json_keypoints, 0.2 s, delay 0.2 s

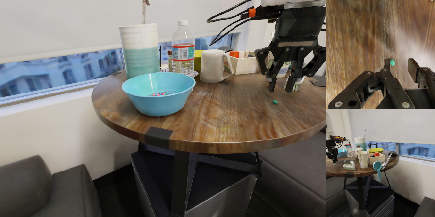R 343 57 41, 0 -3 -100, -78 -63 2, 30. Camera 197 490 193, 74 -48 -47, -57 -82 -6
{"arm": {"points": [342.4, 60.3, 160.6, 362.1, 72.2, 40.2, 323.2, 40.9, 41.1]}}

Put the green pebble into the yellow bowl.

{"arm": {"points": [344.4, 66.6, 159.6, 362.8, 82.3, 39.4, 324.7, 50.4, 39.7]}}
